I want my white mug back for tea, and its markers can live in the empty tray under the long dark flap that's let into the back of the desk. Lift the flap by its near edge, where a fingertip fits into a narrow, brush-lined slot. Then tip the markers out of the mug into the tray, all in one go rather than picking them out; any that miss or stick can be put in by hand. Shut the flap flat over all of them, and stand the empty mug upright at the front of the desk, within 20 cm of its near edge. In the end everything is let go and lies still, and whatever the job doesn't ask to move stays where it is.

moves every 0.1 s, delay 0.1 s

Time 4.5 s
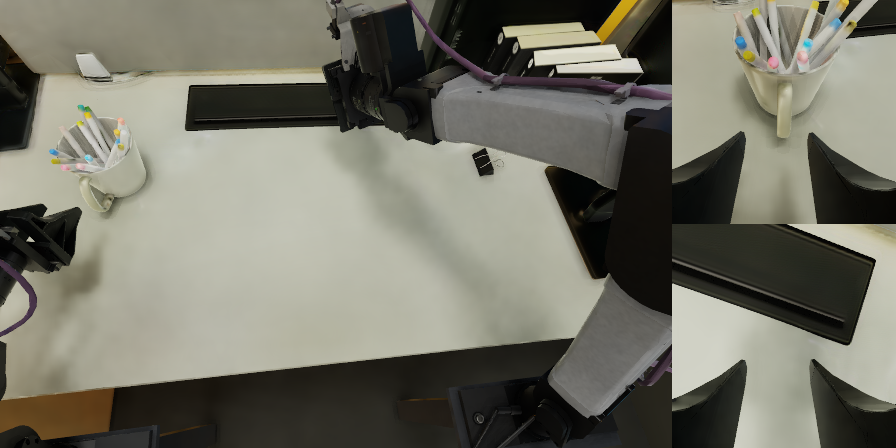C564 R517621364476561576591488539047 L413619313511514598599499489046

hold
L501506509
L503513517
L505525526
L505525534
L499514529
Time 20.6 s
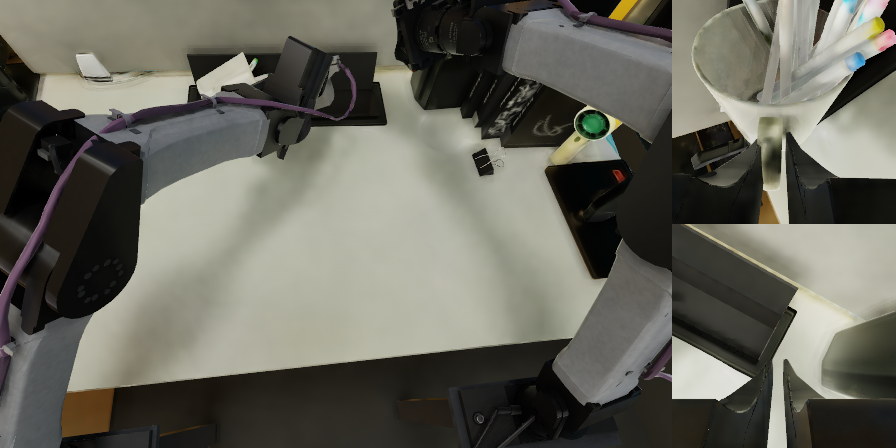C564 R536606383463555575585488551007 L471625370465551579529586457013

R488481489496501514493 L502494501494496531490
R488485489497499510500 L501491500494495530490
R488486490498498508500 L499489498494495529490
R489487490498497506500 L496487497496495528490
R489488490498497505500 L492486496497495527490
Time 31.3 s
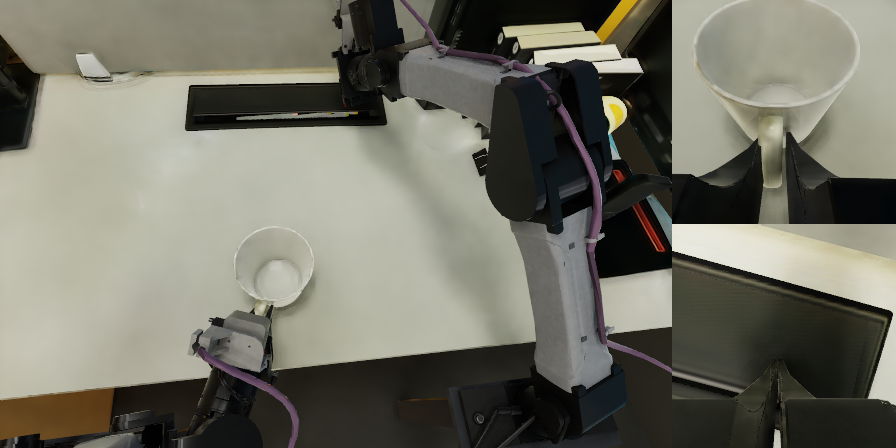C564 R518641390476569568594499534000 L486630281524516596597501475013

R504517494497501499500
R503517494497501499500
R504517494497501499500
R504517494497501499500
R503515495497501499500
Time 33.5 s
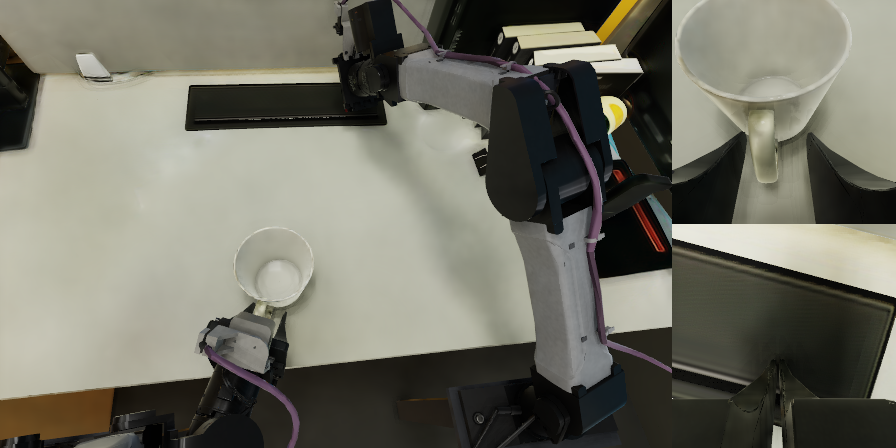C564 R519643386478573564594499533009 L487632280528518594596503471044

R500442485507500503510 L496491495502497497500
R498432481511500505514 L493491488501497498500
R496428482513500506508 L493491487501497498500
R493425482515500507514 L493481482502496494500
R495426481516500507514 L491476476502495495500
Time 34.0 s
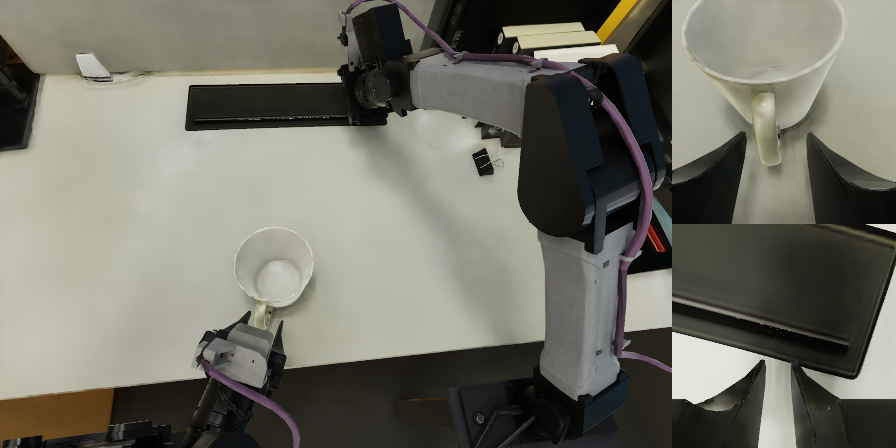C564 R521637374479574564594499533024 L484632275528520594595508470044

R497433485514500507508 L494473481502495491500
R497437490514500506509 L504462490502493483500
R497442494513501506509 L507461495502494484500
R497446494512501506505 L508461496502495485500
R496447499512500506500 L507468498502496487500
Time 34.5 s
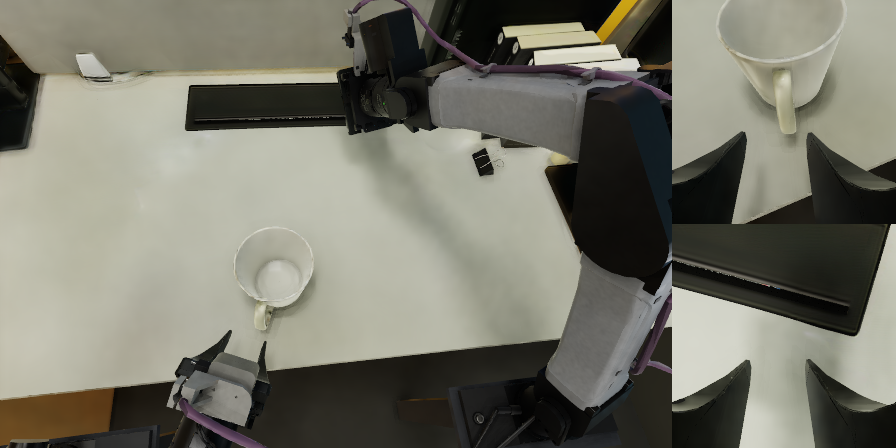C564 R522631366478570568594498533041 L481624269527520594595509471044

R496448502512500506500 L506472500502496490500
R496449504511500506500 L505474501502497492500
R495450504511500506500 L506475501502497492500
R494450504511500506500 L506476500502497493500
R494450505511500506500 L505478500502497494500
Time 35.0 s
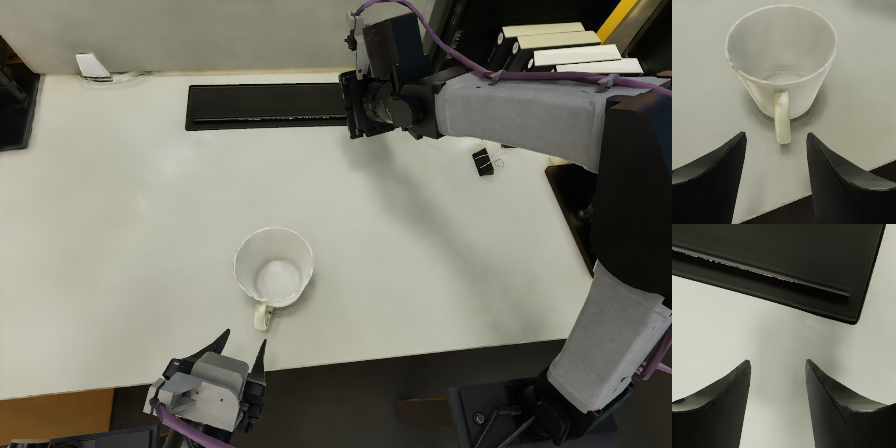C564 R522629363478569569594498533041 L481619269526519595596506472044

R494450506511500506500 L506477501502497493500
R495451507511500506500 L505476501501497493500
R495452508511500506500 L505479501502498494500
R495453508510500506500 L505481501502498493500
R495453508510500506500 L505485501502498494500
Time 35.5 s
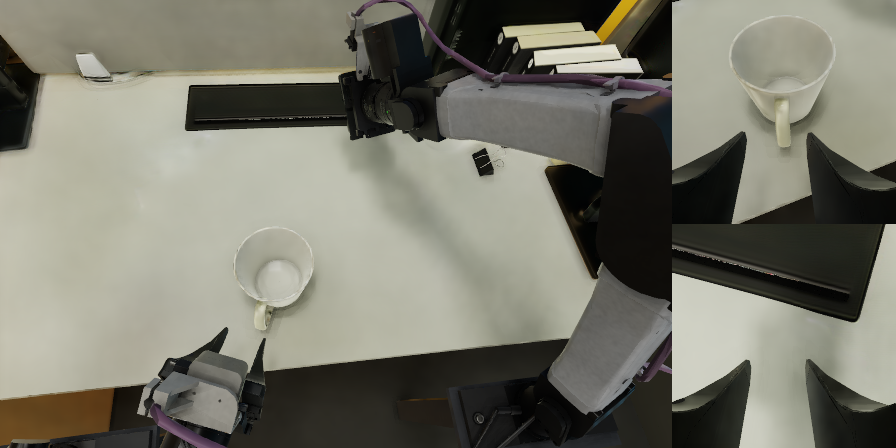C564 R522628363477568570594498533041 L482615268526519595596504472044

R495456508509500505500 L503487501502498496500
R495466507507500504500 L503487501502498496500
R496479506505500503500 L503487501502498496500
R497488505503500501500 L503488501502498496500
R498493503 L502492501501498498500
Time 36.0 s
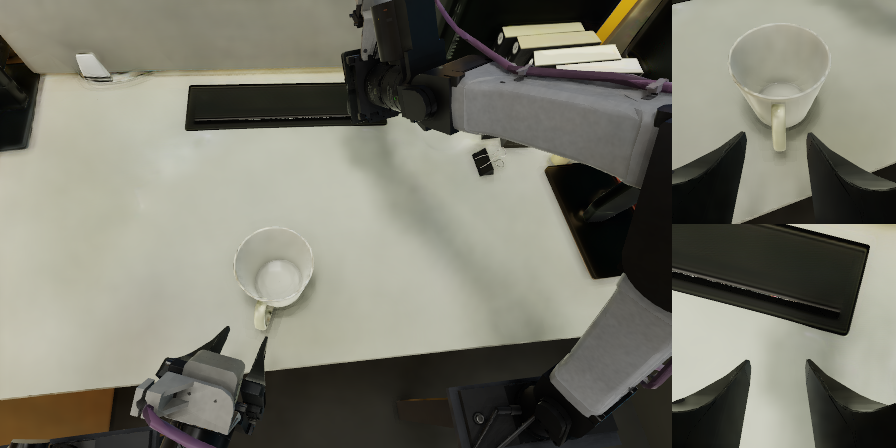C564 R521618365475562574594499533041 L483613269526517595596502474044

R498495502 L501496500
R499498501
hold
hold
hold
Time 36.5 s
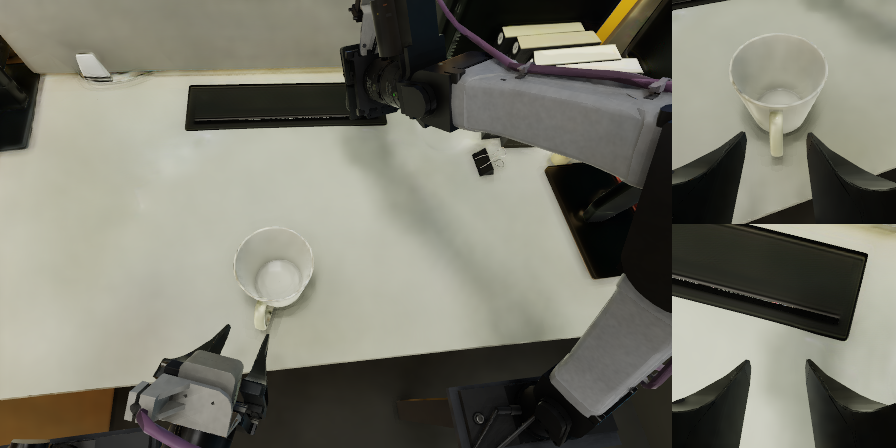C564 R520617365475561575595499533041 L483612269525516596597501475044

hold
hold
hold
hold
hold
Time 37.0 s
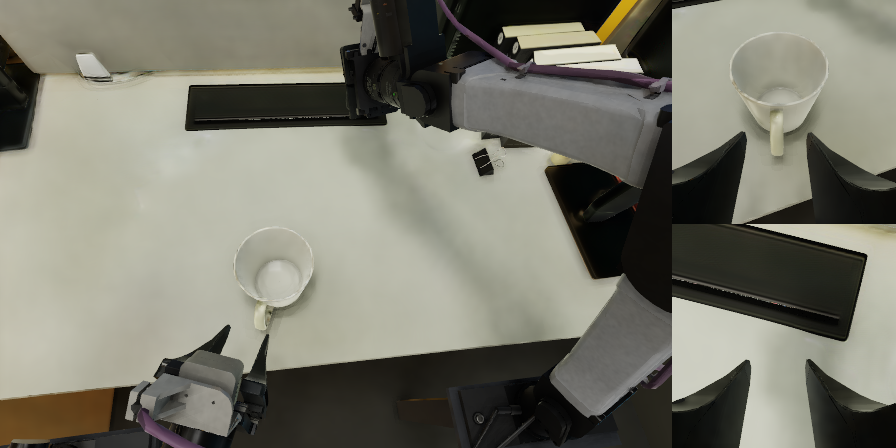C564 R520617365475561575595499533041 L483612269525516596597501475044

hold
hold
hold
hold
hold
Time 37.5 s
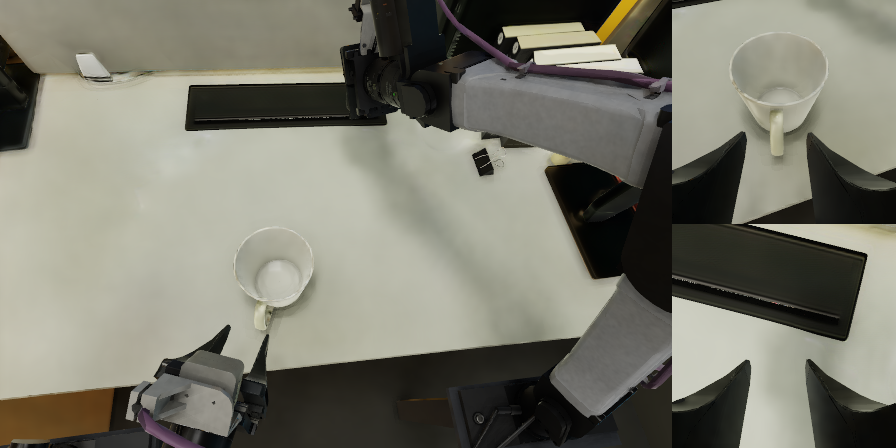C564 R520617365475561575595499533041 L483612269525516596597501475044

hold
hold
hold
hold
hold
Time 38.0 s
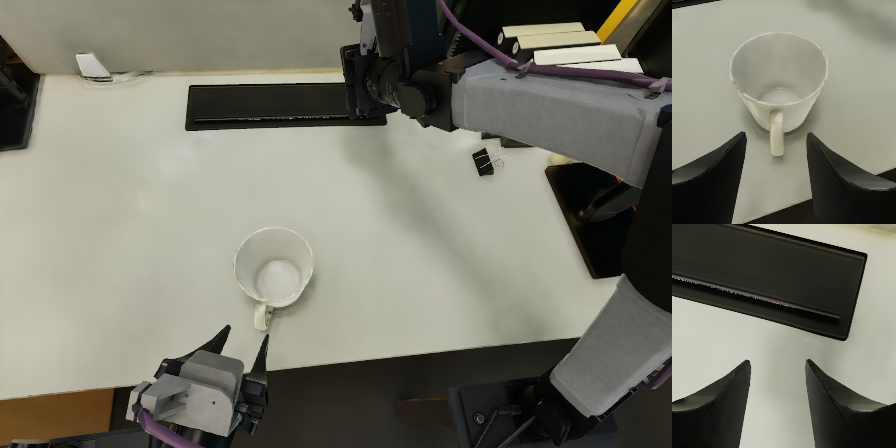C564 R520617365475561575595499533041 L483612269525516596597501475044

done
